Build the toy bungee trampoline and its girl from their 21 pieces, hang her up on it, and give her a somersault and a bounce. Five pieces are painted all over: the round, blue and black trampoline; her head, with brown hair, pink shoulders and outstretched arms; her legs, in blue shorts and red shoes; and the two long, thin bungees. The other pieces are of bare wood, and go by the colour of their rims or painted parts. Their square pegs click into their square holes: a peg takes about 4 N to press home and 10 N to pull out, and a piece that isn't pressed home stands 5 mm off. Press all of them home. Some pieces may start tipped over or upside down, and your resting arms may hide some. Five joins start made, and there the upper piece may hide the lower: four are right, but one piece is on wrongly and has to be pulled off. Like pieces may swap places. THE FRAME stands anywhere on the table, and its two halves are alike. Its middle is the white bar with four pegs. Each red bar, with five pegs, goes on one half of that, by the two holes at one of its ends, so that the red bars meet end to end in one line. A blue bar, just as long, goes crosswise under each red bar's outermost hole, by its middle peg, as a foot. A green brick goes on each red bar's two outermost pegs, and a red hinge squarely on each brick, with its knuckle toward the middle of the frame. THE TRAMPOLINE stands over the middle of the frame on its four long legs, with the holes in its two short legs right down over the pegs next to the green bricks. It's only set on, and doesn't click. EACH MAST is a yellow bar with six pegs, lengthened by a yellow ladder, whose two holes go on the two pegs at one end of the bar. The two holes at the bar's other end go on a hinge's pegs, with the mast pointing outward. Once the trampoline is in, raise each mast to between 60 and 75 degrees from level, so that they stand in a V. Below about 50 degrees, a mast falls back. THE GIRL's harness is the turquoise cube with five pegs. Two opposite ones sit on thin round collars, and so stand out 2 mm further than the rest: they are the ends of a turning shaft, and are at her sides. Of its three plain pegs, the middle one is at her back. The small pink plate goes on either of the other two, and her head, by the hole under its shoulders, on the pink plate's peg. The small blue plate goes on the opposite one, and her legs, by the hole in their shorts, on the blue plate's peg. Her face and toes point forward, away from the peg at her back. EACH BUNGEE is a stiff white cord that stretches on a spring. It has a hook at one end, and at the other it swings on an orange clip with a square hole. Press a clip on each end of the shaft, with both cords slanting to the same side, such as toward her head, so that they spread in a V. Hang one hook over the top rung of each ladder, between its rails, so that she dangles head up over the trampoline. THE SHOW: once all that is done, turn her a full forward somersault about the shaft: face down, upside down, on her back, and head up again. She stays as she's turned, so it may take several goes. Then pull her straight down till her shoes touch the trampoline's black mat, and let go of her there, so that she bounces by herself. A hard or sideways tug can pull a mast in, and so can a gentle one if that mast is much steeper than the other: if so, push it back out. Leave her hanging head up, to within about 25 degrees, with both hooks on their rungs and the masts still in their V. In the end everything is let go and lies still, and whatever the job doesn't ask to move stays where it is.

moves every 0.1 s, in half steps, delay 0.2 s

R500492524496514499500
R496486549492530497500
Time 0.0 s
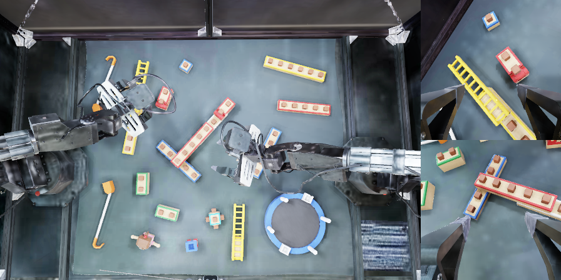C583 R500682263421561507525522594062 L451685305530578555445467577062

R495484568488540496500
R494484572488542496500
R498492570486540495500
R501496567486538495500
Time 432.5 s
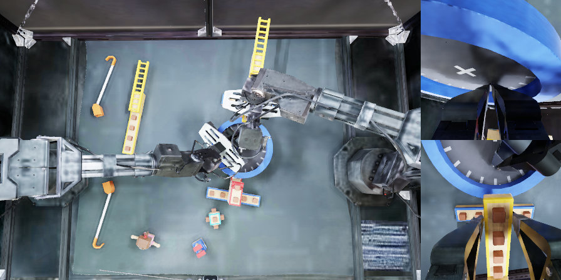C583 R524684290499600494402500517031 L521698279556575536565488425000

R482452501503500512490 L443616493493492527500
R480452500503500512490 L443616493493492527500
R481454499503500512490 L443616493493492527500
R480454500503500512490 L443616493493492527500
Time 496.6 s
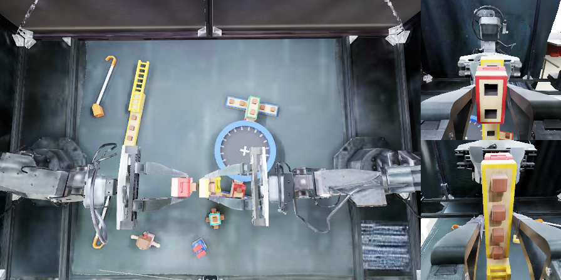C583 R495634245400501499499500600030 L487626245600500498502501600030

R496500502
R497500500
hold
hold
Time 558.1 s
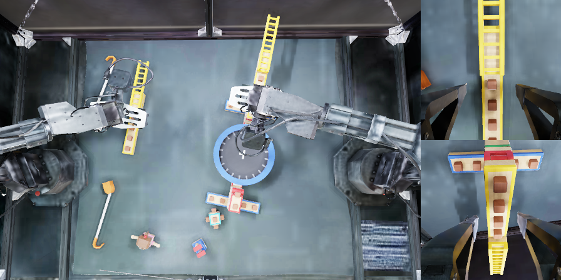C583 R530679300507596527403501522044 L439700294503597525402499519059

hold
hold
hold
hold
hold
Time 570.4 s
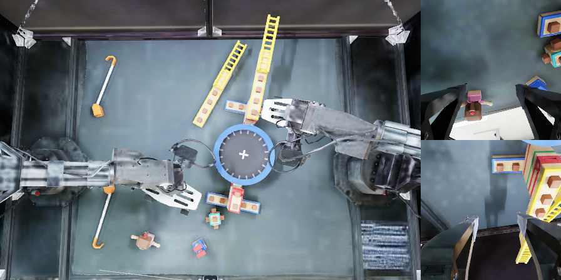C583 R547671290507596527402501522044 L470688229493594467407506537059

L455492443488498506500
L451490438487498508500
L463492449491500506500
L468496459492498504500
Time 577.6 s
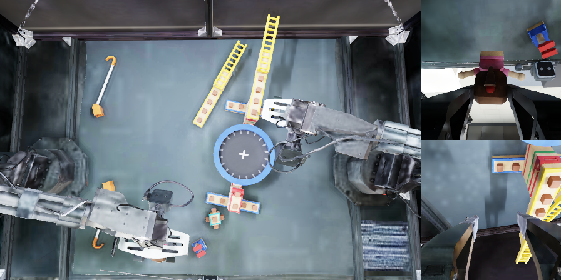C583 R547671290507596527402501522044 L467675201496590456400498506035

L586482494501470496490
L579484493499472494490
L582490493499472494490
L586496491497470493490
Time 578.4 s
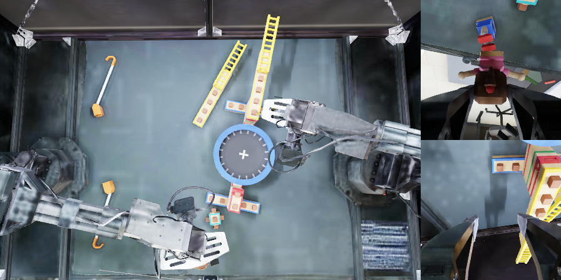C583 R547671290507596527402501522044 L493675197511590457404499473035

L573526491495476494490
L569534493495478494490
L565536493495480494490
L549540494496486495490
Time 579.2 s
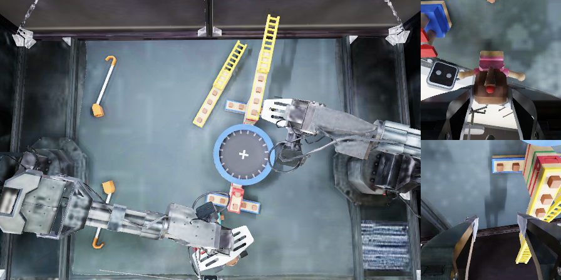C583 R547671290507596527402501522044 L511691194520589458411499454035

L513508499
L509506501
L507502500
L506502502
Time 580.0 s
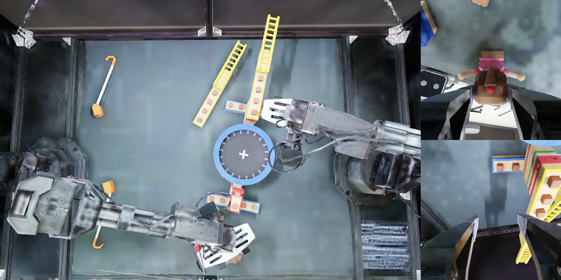C583 R547671290507596527402501522044 L513699193523588458413499451035

L500506503
L500506503
L500506503
L500506503
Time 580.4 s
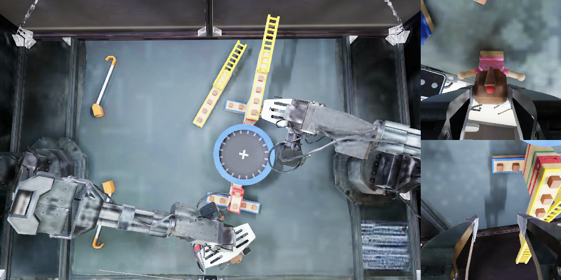C583 R547671290507596527402501522044 L514699193524587457413499451035

L500506503
L500506503
L500506503
L500504503
L500500500
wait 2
L500502503500500500515
L500502503500500500515
L500500500500500500512
L503492500
L503490500
L504488501
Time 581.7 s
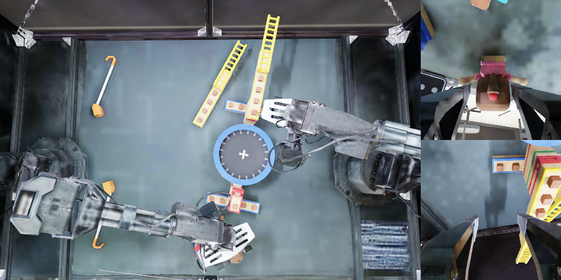C583 R547671290507596527402501522044 L513701193523587457413499451048

L504488501
L496464512
L490438525
L494400545502500494500
L501374563504498491500
L500382592507498490500
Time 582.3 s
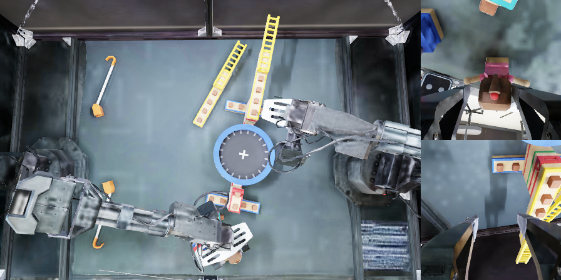C583 R547671290507596527402501522044 L511700194521588457412497452048

L500390609508498489500
L497414606510498490500
L491434597509498491500
L486444587509500491500
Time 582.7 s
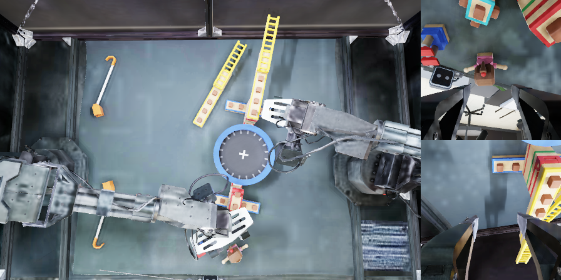C583 R547671290507596527402501522044 L510683209523589461412502453048

L492458559507500493500
L489460559507498493500
L483460567507500493500
L480454582509500494500
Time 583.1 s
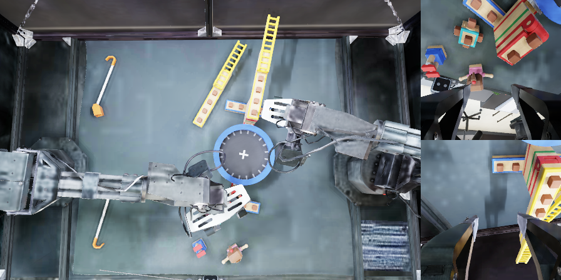C583 R547671290507596527402501522044 L508677222524591466412506453048

L490462565506498495500
L484468563506498495500
L476468567509500494500
L472464579509500494500
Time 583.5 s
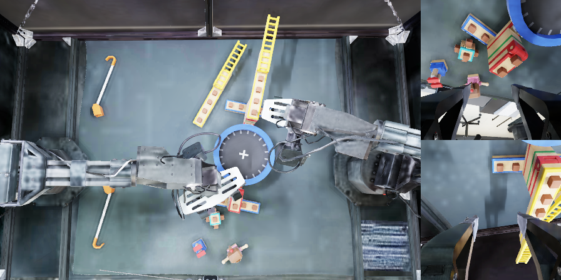C583 R547671290507596527402501522044 L505674232524592469412508454048

L483468561506498495500
L478474561508498496500
L469474564510500497500
L464472577510500497500
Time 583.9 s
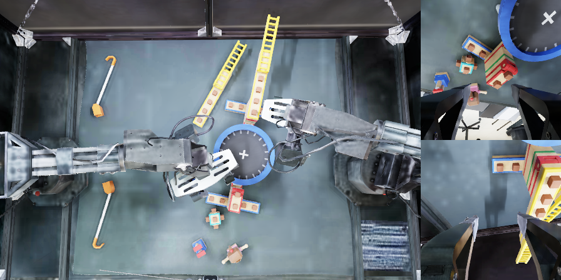C583 R547671290507596527402501522044 L501671243525593473411510455048

L475476561508498496500
L471478560508498496500
L464480560510500497500
L456480574511500498500
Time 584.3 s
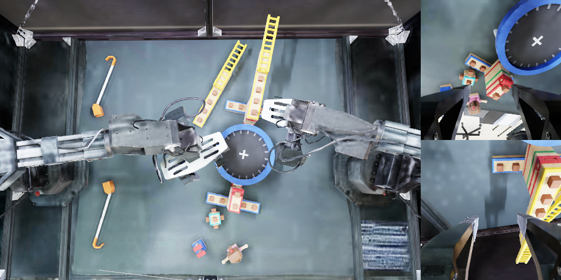C583 R547671290507596527402501522044 L495669253524594477411512456048

L469482559508498499500
L467484555508498499500
L456486557508500499500
L448486568510500500500
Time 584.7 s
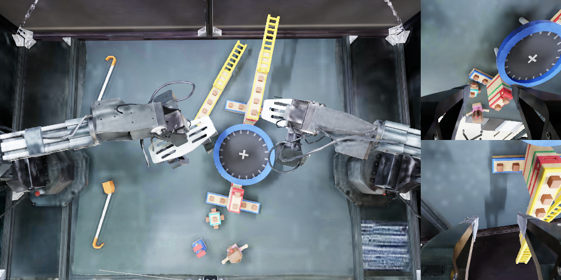C583 R547671290507596527402501522044 L489668262524595481410514458048

L463486555508498499500
L461490551507498500500
L452490552509502501500
L441492564509500501500
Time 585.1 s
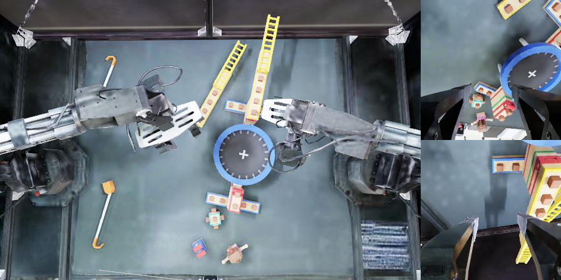C583 R547671290507596527402501522044 L482668271523596484410514458048

L458492548507498500500
L454494546507498500500
L444498546508502503500
L433498558509500504500
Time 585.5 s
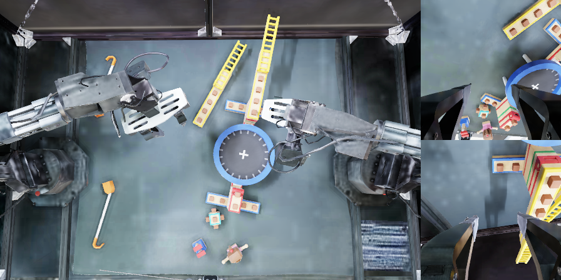C583 R547671290507596527402501522044 L474668279521597487409514460048

L454498543508498503500
L452500539506498502500
L441504536506502505500
L429504547506500505500
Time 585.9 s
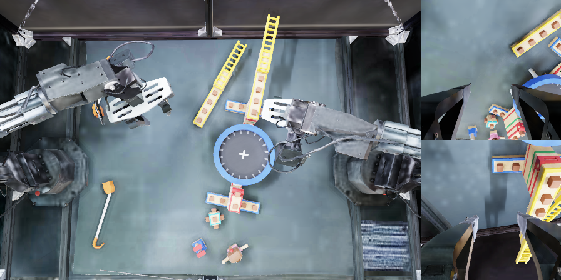C583 R547671290507596527402501522044 L464668286518598490409513462048

L449502537506498502500
L446506533506500505500
L439510533506502505500
L426514538507502507500
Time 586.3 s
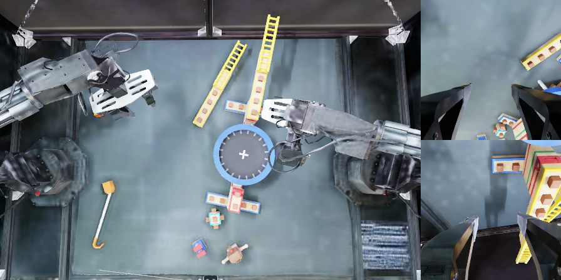C583 R547671290507596527402501522044 L454670291515599492408511463048

L448506531505498504500
L447510526504500505500
L436518523504502505500
L422522525504500508500
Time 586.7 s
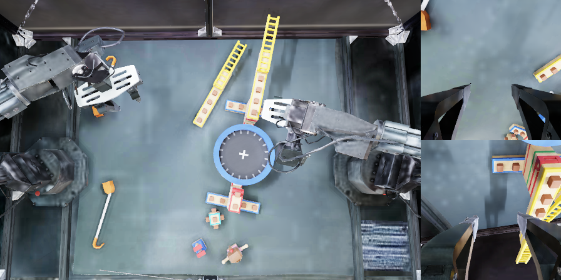C583 R547671290507596527402501522044 L444672296512599494407509465048

L446514523504498505500
L447518518504500505500
L438528514503502507500
L425534518503502507500
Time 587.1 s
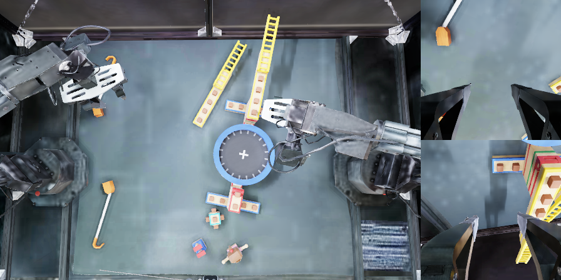C583 R547671290507596527402501522044 L434676298508600495406506467048

L448522514504500505500
L450528511504500505500
L446540506501504506500
L438546507500502507500
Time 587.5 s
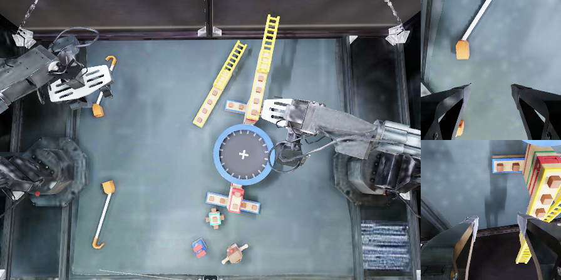C583 R547671290507596527402501522044 L424681300505600495405503468048

L453532508
L468532504
L478534504500500503500
L482536504
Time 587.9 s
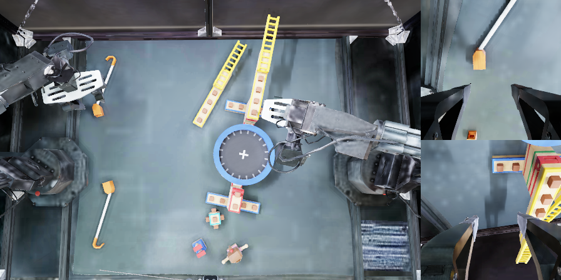C583 R547671290507596527402501522044 L415687300502600494405500470048

L484532505
L485526504
L486522505
L488520503500500503500
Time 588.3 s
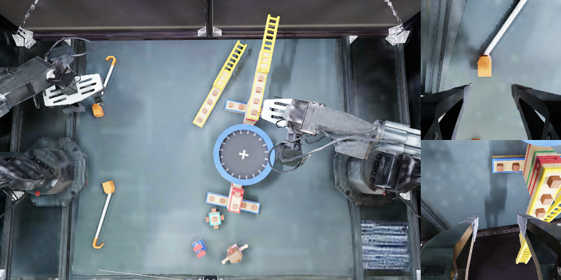C583 R547671290507596527402501522044 L413692300501600494404500471048

L489518505
L488518503
L489518505
L491512506
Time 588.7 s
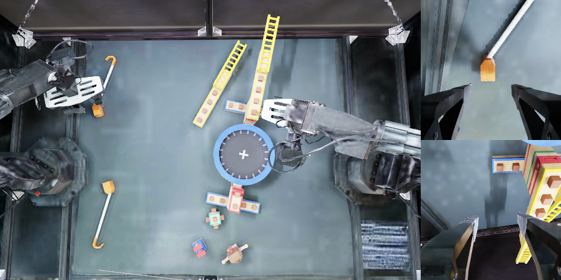C583 R547671290507596527402501522044 L412696299501600494404499471048

L494506505
L495504504
L495502504
L495502504
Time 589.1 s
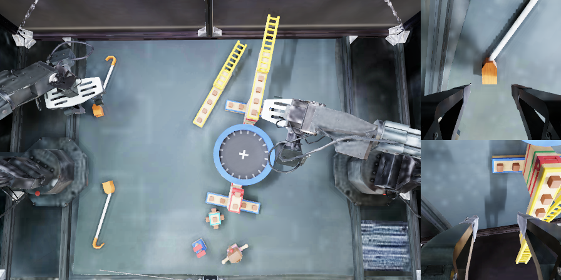C583 R547671290507596527402501522044 L411697299501600494404499471048

L495502504
L495502504
L495502504
L495502504
L496502502
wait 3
L500518500
L498534499
L500538500
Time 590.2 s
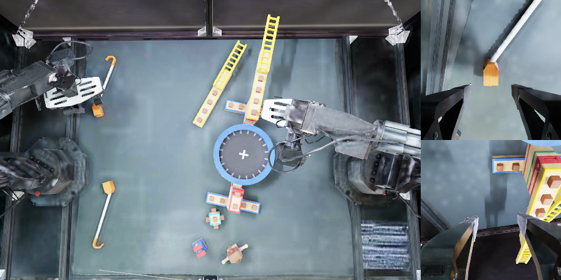C583 R547671290507596527402501522044 L411698300500600495404499471048

L500524500
L500520497
L500518497
L501520498
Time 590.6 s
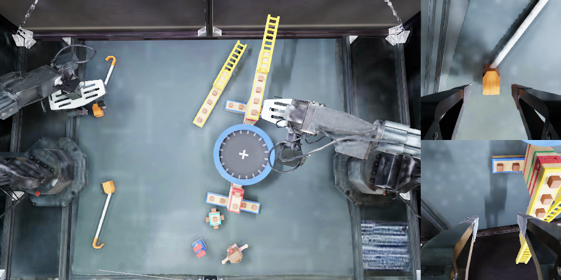C583 R547671290507596527402501522044 L410703300500600495404498471048

L501518498
L501516498
L501516498
L501516498
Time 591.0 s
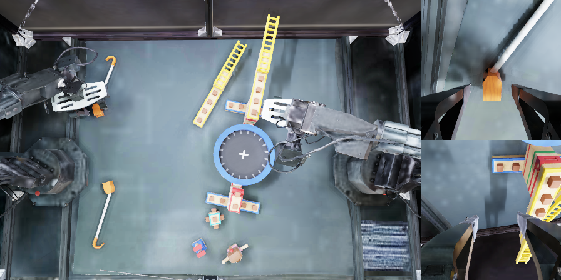C583 R547671290507596527402501522044 L410707299500600495404498471048

L503510500
L503504500
hold
hold
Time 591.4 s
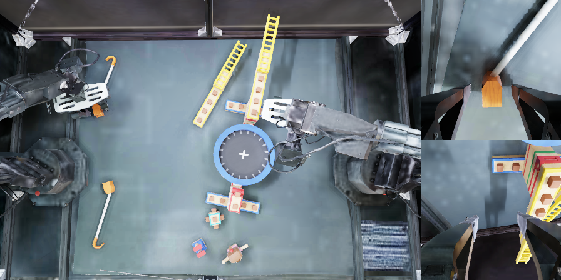C583 R547671290507596527402501522044 L410709299500600495404498471048

hold
L501500498499502502460
L501500498499502502460
L501500498500500500466
L503498502500500500480
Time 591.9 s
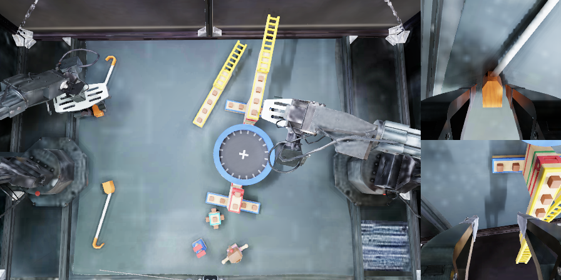C583 R547671290507596527402501522044 L410709299500600495404498471034

L502498501500500500480
L503498502500500500480
hold
L503498502
L503498502
L503498502
L503498502
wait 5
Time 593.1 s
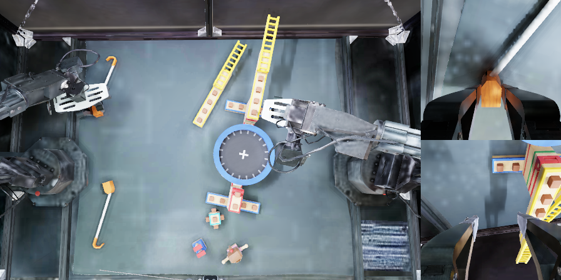C583 R547671290507596527402501522044 L410709299499600494404498471021

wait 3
L525472506500490500490
L549444514503480500490
L569444513503474500490
L576460511503474500490
L570476509502476501490
L571482505502476501490
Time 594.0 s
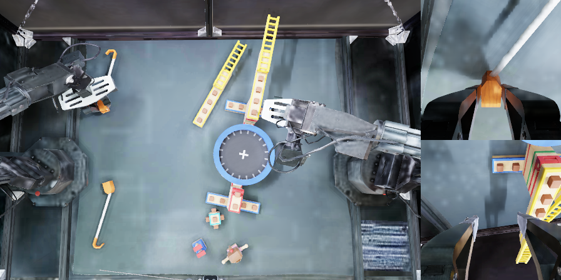C583 R547671290507596527402501522044 L417703301500600495408497460021

L576484501502474501490
L573486499503478500490
L574488494503478500490
L576490491503474500490
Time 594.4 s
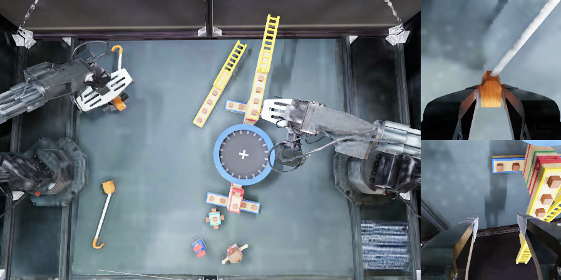C583 R547671290507596527402501522044 L432699302500600496418498443021

L575492488500476500490
L575494482500476500490
L575494478501476498490
L574494477501476498490
